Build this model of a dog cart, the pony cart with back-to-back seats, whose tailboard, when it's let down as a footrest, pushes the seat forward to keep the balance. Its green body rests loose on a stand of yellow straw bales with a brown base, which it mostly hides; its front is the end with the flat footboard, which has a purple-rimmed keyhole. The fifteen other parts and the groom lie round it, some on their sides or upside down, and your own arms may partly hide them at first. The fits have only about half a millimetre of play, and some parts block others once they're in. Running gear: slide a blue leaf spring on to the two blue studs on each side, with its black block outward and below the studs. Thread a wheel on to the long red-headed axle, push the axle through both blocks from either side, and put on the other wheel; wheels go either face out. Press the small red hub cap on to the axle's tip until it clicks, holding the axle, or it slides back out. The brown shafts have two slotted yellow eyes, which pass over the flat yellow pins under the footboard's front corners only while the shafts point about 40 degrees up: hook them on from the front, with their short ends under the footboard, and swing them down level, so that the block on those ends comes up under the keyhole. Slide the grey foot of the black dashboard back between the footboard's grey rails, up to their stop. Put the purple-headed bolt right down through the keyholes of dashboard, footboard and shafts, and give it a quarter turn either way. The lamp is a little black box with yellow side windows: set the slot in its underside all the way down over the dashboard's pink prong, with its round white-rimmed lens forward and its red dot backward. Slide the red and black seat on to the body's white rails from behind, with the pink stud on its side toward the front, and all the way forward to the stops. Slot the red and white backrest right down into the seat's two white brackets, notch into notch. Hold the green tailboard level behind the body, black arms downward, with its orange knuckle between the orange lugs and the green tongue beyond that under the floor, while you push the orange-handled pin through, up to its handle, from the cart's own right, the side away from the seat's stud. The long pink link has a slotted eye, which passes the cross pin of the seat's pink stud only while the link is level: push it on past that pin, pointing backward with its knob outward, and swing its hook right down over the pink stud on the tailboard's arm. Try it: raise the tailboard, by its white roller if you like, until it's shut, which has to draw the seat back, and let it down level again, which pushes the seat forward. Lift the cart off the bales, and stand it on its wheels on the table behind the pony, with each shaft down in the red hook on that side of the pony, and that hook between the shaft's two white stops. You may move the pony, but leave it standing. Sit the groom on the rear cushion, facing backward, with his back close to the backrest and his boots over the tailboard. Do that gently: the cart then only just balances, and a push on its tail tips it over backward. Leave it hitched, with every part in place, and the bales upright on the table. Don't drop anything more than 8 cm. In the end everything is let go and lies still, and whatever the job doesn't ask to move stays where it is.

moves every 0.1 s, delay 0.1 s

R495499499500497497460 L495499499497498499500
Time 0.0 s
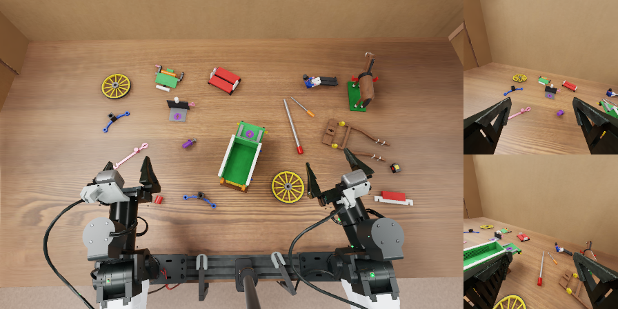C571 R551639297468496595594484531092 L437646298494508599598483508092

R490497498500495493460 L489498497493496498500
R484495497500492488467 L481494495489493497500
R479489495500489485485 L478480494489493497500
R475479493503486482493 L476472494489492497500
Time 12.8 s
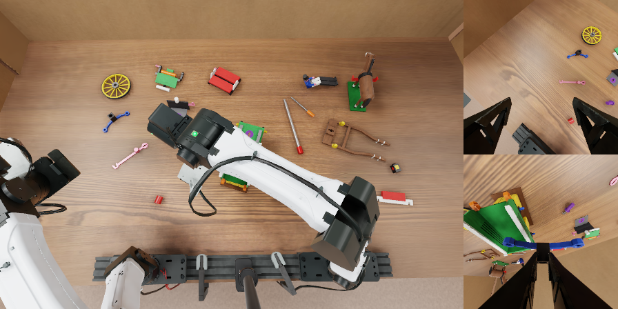C571 R490652306504593536414485549018 L397639285465585539575500567092

R515478484489514525490
R514479484489514525490
R513480484489514526490
R512481484489514526490
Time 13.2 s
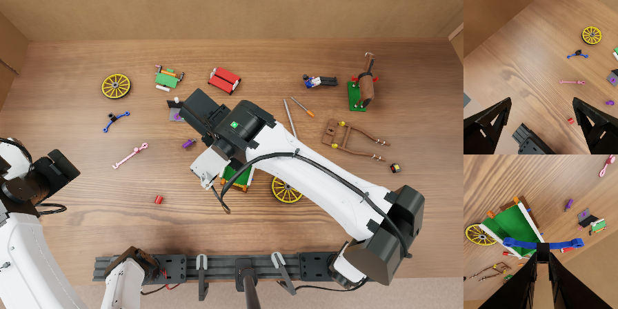C571 R497650304491596527427475564018 L397639285465585539575500567092

R512483484488514526490
R511484484488514526490
R511486483489514526490
R511487483489514526490
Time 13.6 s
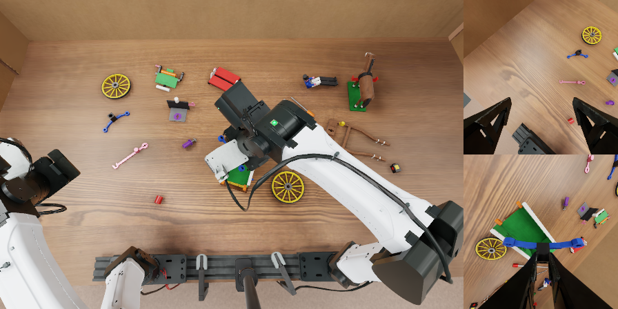C571 R503650303476595521445469578018 L397639285465585539575500567092

R511487483489513526490
R510488484489513526490
R510490483489513526490
R510492483488513526490
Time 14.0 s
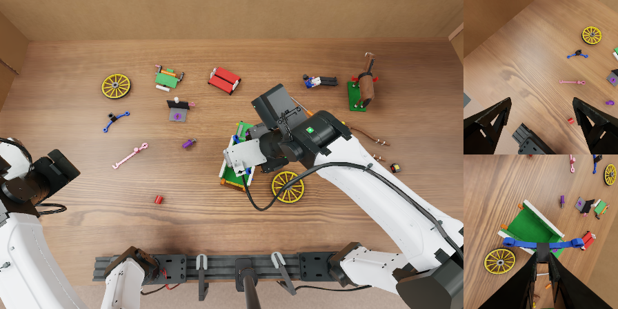C571 R509651302462591519463467587018 L397639285465585539575500567092

R510493483488512525490
R510494484489512526490
R510497484489512526490
R511498484489512526490
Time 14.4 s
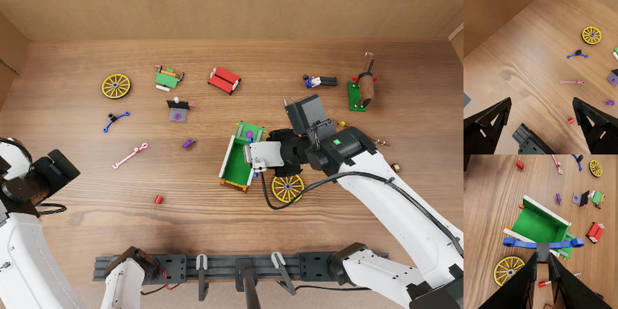C571 R516655300446582519488471595018 L397639285465585539575500567092

R512502484489511526490
R514504485490511526490
R515508485490510525490
R514510485491509524490
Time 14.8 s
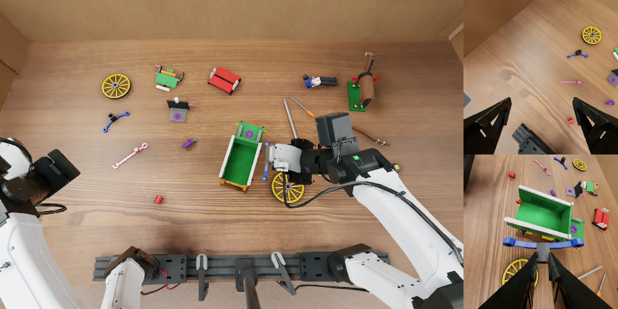C571 R524661299435573521508478597018 L397639285465585539575500567092

R508504487493505521490
R505507489495504519490
R504513493496504519490
R506523491494504518490
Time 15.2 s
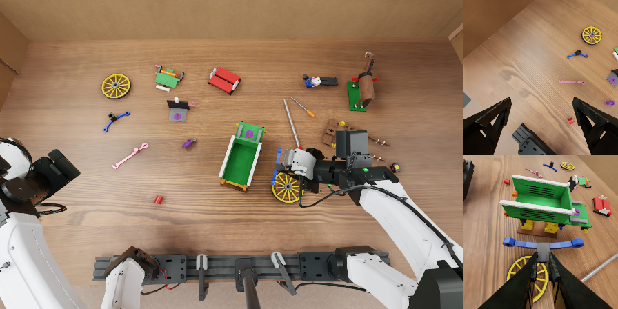C571 R531668298427563526523487597018 L397639285465585539575500567092

R493521493493502516490
R480513498495500513490
R474507499495500511490
R474506496493500510490
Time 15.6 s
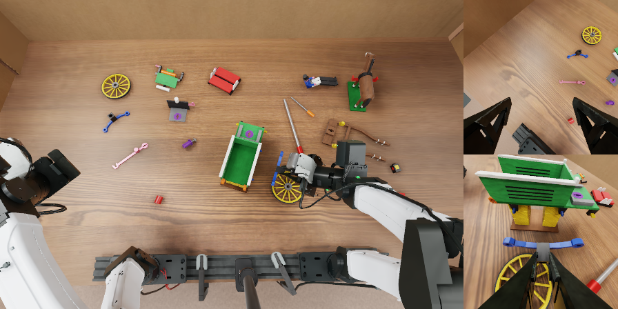C571 R532679299422555530530491595018 L397639285465585539575500567092

R481502494492500508490
R483498495492499506490
R483494498496499505490
R483493500498499505490
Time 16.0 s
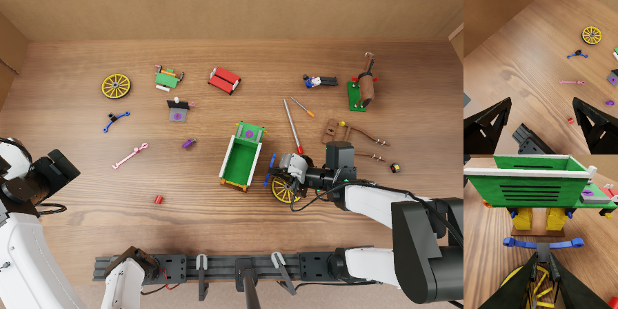C571 R527682299420553528531496595018 L397639285465585539575500567092

R485494500497499504490
R486496498496499503490
R485494499498499503490
R485493501499499503490
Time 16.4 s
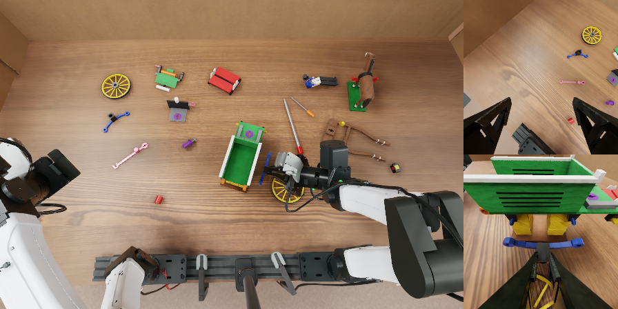C571 R524682300419552528532498595018 L397639285465585539575500567092

R488494500498499503490
R491494499498499502490
R492493499
R492491500500498503490
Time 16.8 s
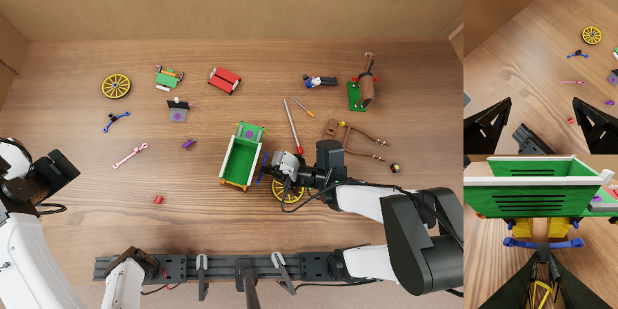C571 R522682300420552528532499595018 L397639285465585539575500567092

R492491500500498503490
R493491500501498503490
R494491500501498503490
R495491501502498502490
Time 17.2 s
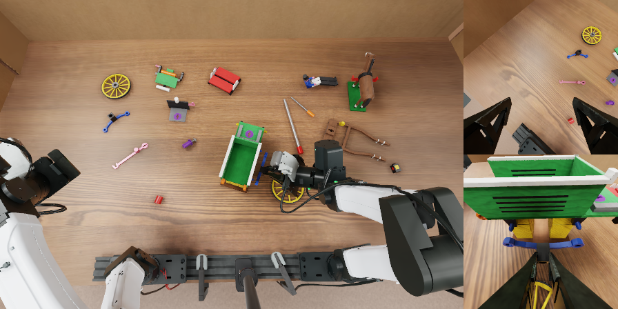C571 R522682300419552527532500595018 L397639285465585539575500567092

R496492501502498502490
R497492502502498502490
R498493502
R498494503
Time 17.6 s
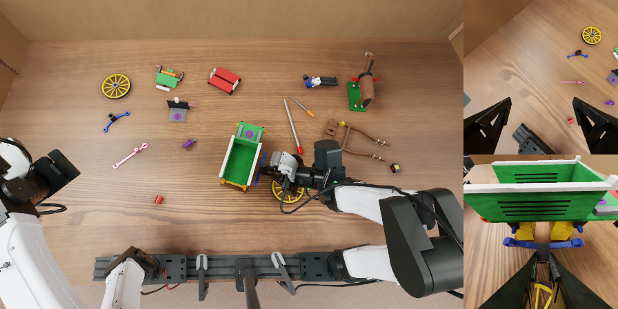C571 R521681299418551526531500595018 L397639285465585539575500567092

R499496503
R500498502
hold
hold
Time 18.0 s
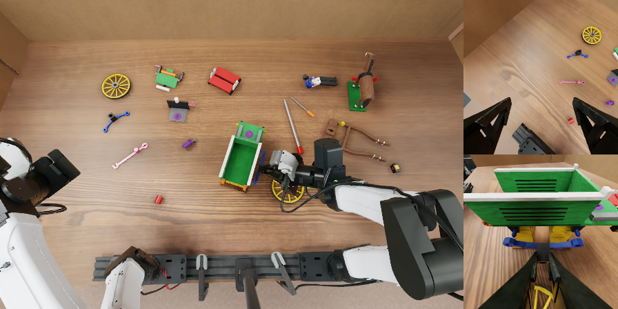C571 R520680300418550526530500595018 L397639285465585539575500567092

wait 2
R503499503
R505499504501499498490
R505498505
R505498505
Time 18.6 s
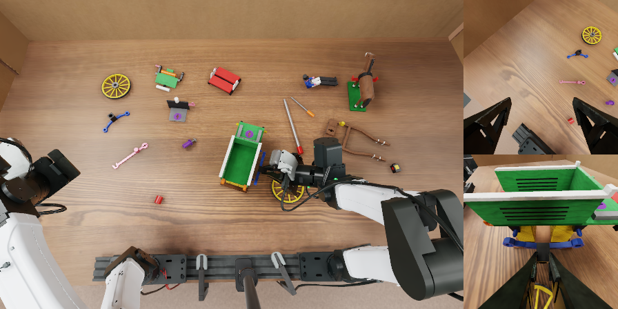C571 R520680300418552524529501596018 L397639285465585539575500567092

R504499504
R504500502
R504500502
R503500502
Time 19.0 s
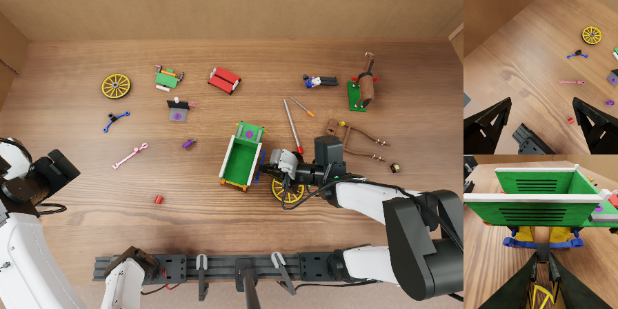C571 R521680300418552525528499596018 L397639285465585539575500567092

R502500501
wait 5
R498500500
R496500500
R495500500
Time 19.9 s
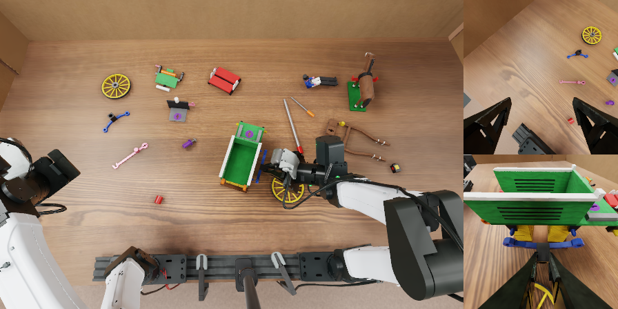C571 R521680301418551526529498596018 L397639285465585539575500567092

R495501500
R495502499
R494502499
R495503499
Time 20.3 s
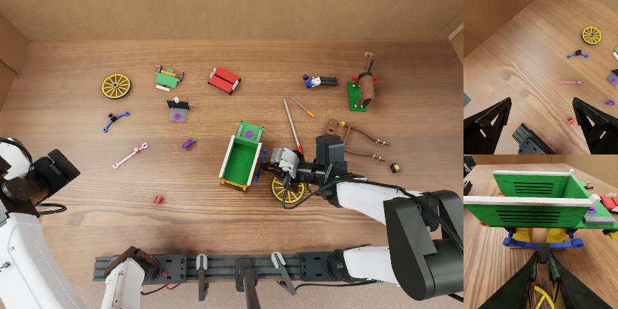C571 R521679302418550526529497596018 L397639285465585539575500567092

R495503499
R495503500
R494504500
R494504501
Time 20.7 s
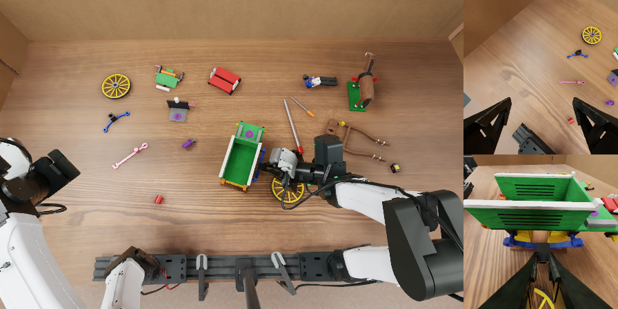C571 R520679301417550526529498596018 L397639285465585539575500567092

R494504501
R493505502497500498490
R492505502497500498490
R493505502
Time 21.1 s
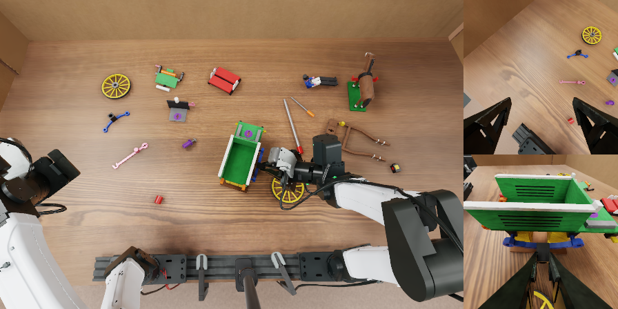C571 R519678302417550526529497596018 L397639285465585539575500567092

R494505501
R495506500
R495506500
R495506500
R495506500
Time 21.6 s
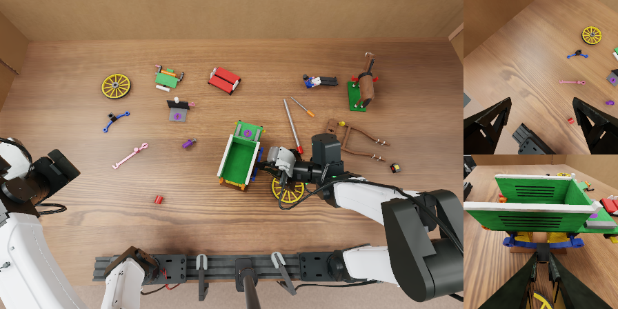C571 R519678302418550526529497596018 L397639285465585539575500567092

R496505500
R498504500
R499503500
hold
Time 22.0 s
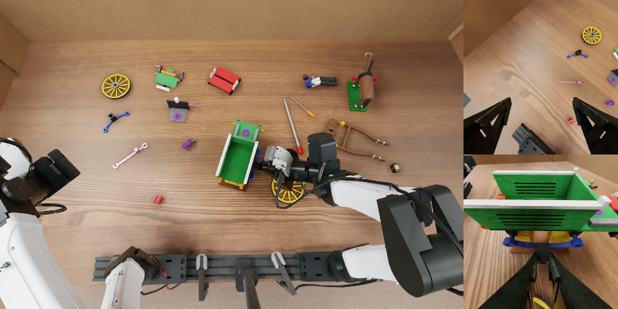C571 R517679302418552525528499596018 L397639285465585539575500567092

hold
hold
R500501501
R499501502
R498501502
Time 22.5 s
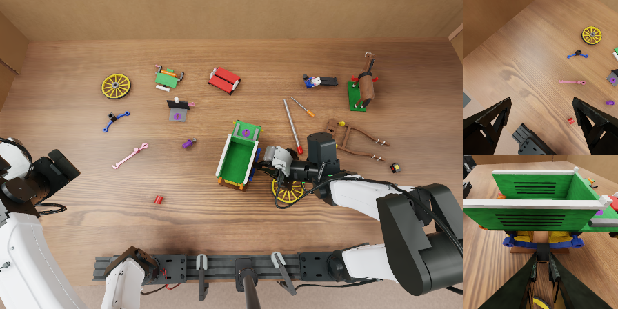C571 R517679302418552525528499596018 L397639285465585539575500567092

R498500502
R497500501
R497500501
R497500501
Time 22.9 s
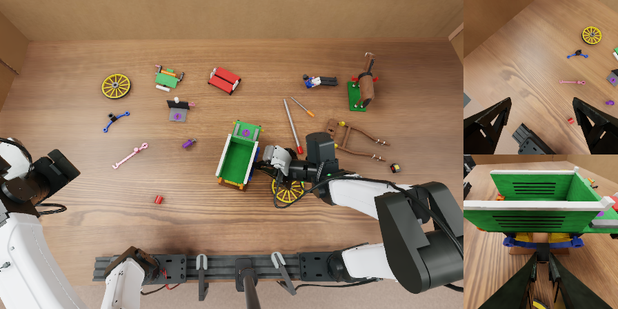C571 R516680303418552525528499596018 L397639285465585539575500567092

R498500501
R498500502
R498500502
R498500501
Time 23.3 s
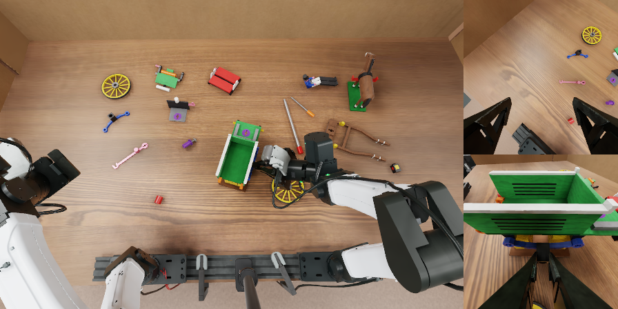C571 R516680303418552525528499596018 L397639285465585539575500567092

hold
hold
hold
R500500500500500500530
R500500501500500500530
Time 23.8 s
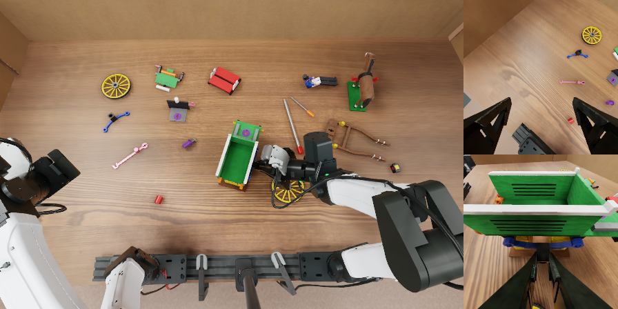C571 R515680303418552525528499596021 L397639285465585539575500567092

R500500500500500500522
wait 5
R502500501
R504500501
R505500501
R505500500
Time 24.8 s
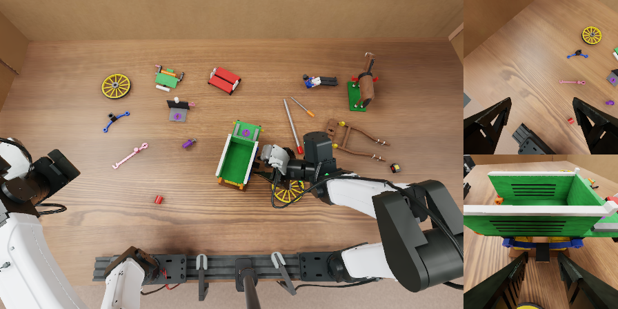C571 R515680303418552525528499596047 L397639285465585539575500567092

R505499500
R506499500
R507498499
R508497499
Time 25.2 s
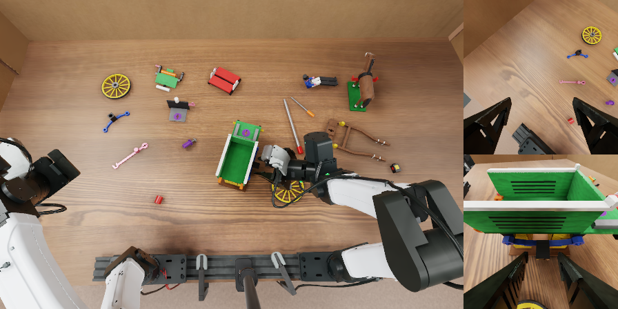C571 R516680303419553524529500596047 L397639285465585539575500567092

R508496498
R509495497
R509494497502499502500
R509493496503499502500
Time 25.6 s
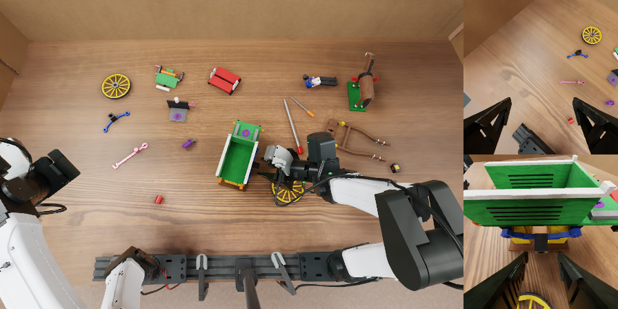C571 R518681303419554524530501596047 L397639285465585539575500567092

R510492495503498502500
R510493493502498502500
R507494493502498502500
R503494494503498502500
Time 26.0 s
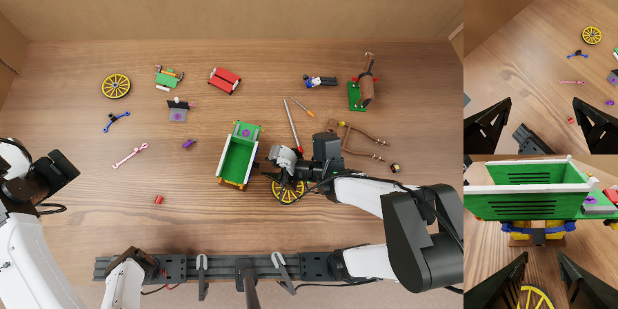C571 R521681303420554525530501595047 L397639285465585539575500567092

R502495494502498502500
R502496494
R502496494
R502496494
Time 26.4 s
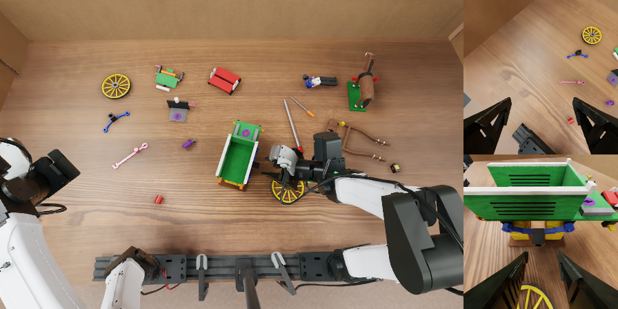C571 R521680303419553525529499596047 L397639285465585539575500567092

R502497494
R502500493
R501502495
R500502497
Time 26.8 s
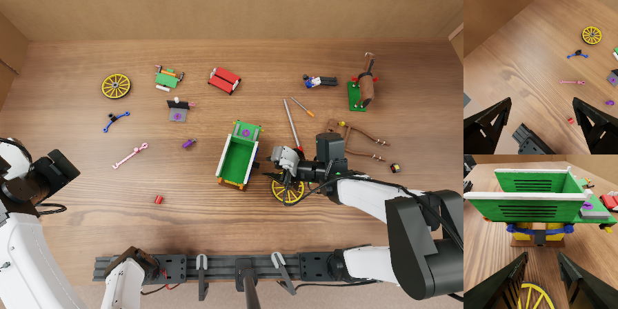C571 R522679302418552525528499596047 L397639285465585539575500567092

hold
hold
hold
hold
R510499498500502500500 L502506509501500501460
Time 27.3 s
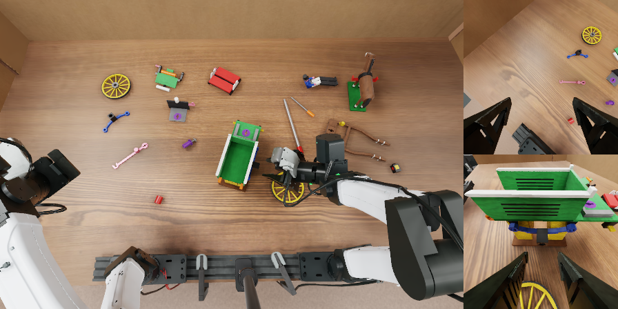C571 R522679301418552525528499596047 L397639285465585539575500567092

R520498495500504499500 L505512519502500501460
R528495494499508499500 L508522528502500501468
R528492495500511499500 L511533529500498500485
R523492497500510499500 L509531523499497500493
